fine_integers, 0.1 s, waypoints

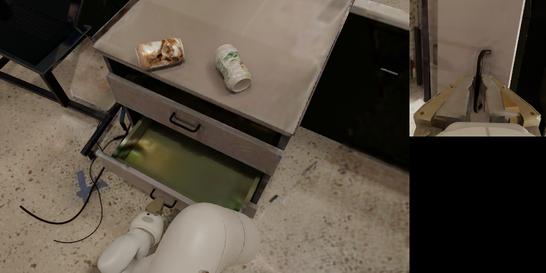R 484 41 377, 87 16 -46, 45 8 89, 4. Camera 279 -222 1330, 45 23 -86, 45 -89 0
48414,4131,37680,14303,17123,10441,358

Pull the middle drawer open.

47685,4049,37679,14358,17074,10456,0
